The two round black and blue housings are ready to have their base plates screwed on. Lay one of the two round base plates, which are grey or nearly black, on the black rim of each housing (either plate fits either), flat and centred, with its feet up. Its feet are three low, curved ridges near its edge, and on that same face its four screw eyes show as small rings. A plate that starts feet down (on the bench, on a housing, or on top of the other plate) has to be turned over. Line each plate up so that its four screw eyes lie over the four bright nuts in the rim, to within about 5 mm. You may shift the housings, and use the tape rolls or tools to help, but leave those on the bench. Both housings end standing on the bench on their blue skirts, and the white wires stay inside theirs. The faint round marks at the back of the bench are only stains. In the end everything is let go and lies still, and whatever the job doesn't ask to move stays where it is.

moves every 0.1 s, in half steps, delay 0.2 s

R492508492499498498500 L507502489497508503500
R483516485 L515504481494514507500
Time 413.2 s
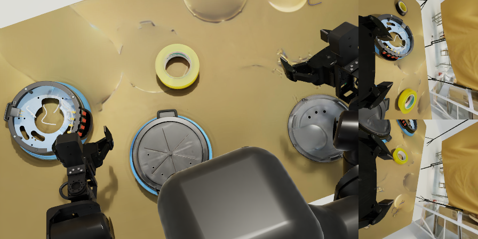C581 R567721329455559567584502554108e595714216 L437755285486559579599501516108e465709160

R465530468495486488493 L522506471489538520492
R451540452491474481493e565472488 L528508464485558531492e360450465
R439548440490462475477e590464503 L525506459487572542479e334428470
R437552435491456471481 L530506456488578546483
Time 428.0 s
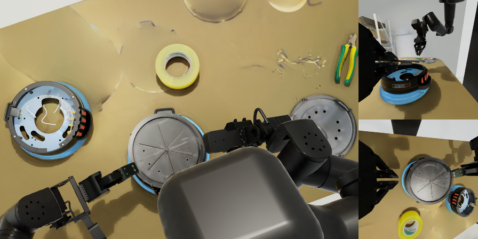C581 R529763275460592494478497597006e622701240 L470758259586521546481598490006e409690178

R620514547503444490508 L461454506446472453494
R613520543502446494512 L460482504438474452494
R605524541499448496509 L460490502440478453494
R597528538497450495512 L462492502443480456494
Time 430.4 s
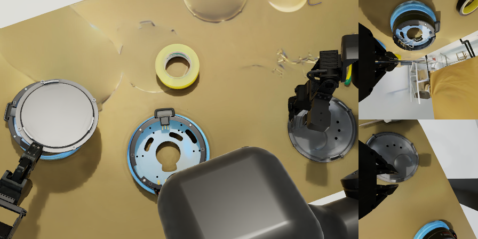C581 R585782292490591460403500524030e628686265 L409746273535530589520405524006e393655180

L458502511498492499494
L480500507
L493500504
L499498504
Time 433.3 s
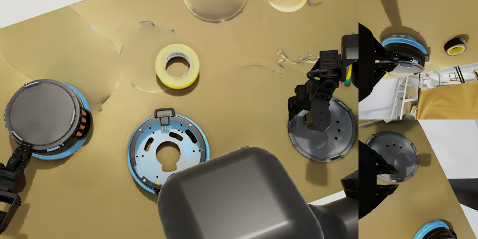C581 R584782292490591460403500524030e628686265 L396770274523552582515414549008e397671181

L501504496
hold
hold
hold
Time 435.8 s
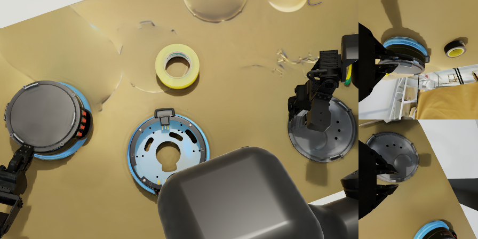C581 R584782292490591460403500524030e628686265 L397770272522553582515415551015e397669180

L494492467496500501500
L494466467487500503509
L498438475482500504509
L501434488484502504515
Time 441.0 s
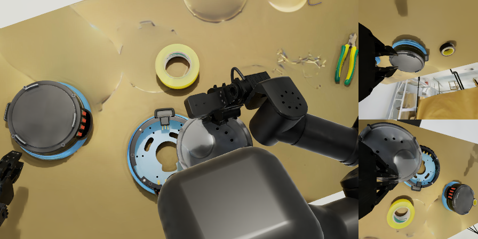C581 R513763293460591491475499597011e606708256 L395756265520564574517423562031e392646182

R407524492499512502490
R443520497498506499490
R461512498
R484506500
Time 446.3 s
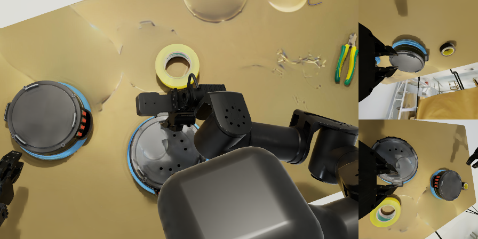C581 R490757292459591498493499600031e581714262 L395756265520564574517423562031e392646182

hold
hold
hold
hold
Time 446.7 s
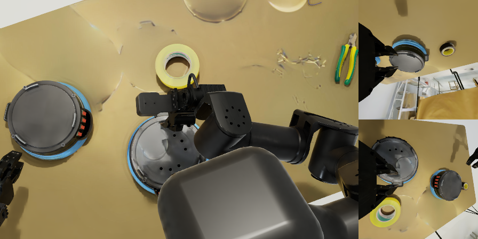C581 R490757292459591498493499600031e581714262 L395756265520564574517423562031e392646182

hold
hold
hold
hold
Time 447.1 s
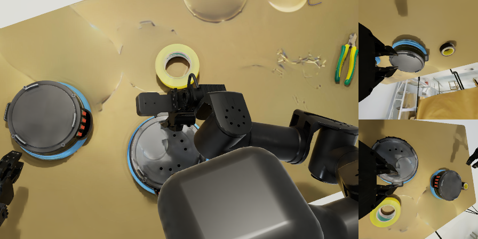C581 R490757292459591498493499600031e581714262 L395756265520564574517423562031e392646182

done
